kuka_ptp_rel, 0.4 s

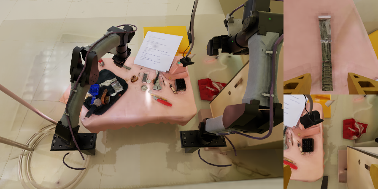R joints -12 78 99 -84 -5 -12, 276 -354 319, 46 0 -89, 1 -100 1, 93. L joints -29 143 127 -68 -8 -90, 457 88 43, 16 8 -98, 87 -48 10, 39. Camera -187 -27 835, 47 1 -88, -2 -100 -2

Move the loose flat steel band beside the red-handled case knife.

L: PTP_REL {A1 -0.01, A2 0.25, A3 -1.62, A4 1.89, A5 0.00, A6 0.00}
L: GRIP(38.3)
